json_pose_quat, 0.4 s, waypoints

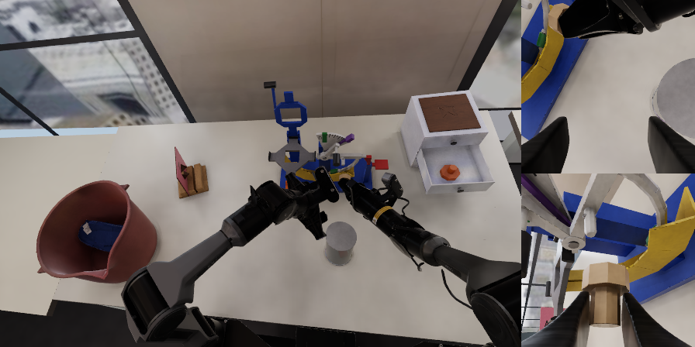R 394 -52 151, 75 57 -33, -10 -39 -91, 19. L 302 24 214, 37 -32 -87, -86 -47 -19, 57. Camera -6 1 892, 50 22 -84, 12 -98 -18
{"right": {"position": [0.394, -0.052, 0.151], "rotation": [0.482, -0.770, 0.266, -0.323], "gripper": 0.019}, "left": {"position": [0.302, 0.024, 0.214], "rotation": [0.039, 0.819, -0.514, 0.250], "gripper": 0.057}}

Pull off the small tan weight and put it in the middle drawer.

{"right": {"position": [0.400, -0.083, 0.167], "rotation": [0.484, -0.725, 0.392, -0.295], "gripper": 0.000}, "left": {"position": [0.347, 0.069, 0.237], "rotation": [-0.045, 0.771, -0.545, 0.325], "gripper": 0.052}}
